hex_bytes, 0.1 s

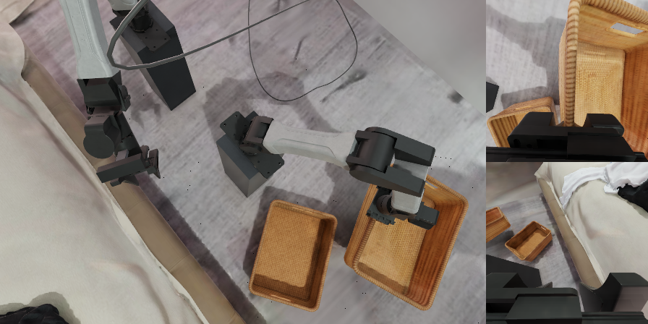R -245 775 136, 25 68 -69, -95 2 -32, 55. L 410 992 49, 16 98 11, 88 -9 -47, 14. Camera 1252, 0 97 22, 100 0 0

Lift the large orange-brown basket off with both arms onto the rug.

8008008008008008004467DE7DA88180C7FB7F9FFF
